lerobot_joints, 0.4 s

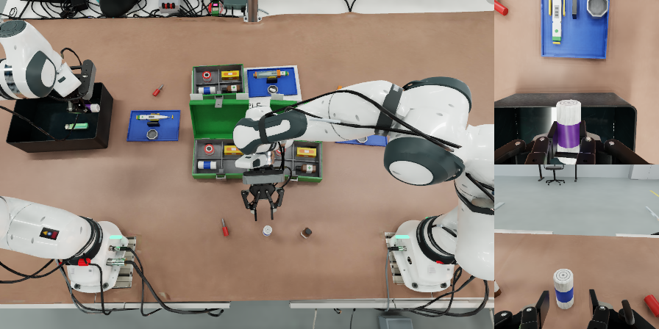R joints 55 40 4 -105 44 100 -151, 72 -20 68, -87 -5 -49, -7 100 2, 50. L joints -14 -6 21 -147 5 142 91, 441 585 153, 0 0 -100, -100 -4 0, 27. Camera -99 25 1034, 35 1 -94, 0 -100 -1
{"right_j1.pos": 55.4, "right_j2.pos": 40.0, "right_j3.pos": 4.5, "right_j4.pos": -105.4, "right_j5.pos": 44.2, "right_j6.pos": 100.0, "right_j7.pos": -151.4, "right_grip.pos": 56, "left_j1.pos": -13.5, "left_j2.pos": -6.0, "left_j3.pos": 20.7, "left_j4.pos": -146.9, "left_j5.pos": 4.5, "left_j6.pos": 141.7, "left_j7.pos": 91.0, "left_grip.pos": 30}

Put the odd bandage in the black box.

{"right_j1.pos": 53.3, "right_j2.pos": 39.4, "right_j3.pos": 6.5, "right_j4.pos": -105.6, "right_j5.pos": 41.0, "right_j6.pos": 99.5, "right_j7.pos": -149.7, "right_grip.pos": 56, "left_j1.pos": -7.6, "left_j2.pos": 9.1, "left_j3.pos": 26.7, "left_j4.pos": -135.1, "left_j5.pos": -6.3, "left_j6.pos": 144.2, "left_j7.pos": 111.4, "left_grip.pos": 0}
